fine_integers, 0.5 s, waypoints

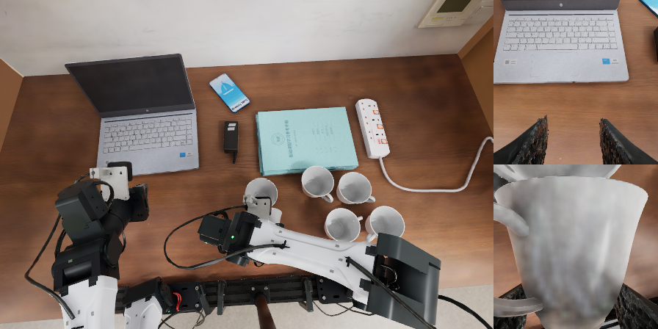R 137 -21 76, 15 -24 -96, -8 -97 23, 67. L 257 287 173, 70 0 -71, 1 -100 1, 42. Camera 66 25 789, 36 -2 -93, -6 -100 -1
13674,-2053,7616,28923,-878,2384,6695,25663,28721,17338,29033,147,11874,4176

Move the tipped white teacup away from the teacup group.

19629,7186,6332,28112,8949,5978,5388,25666,28718,17344,29030,138,11892,4212
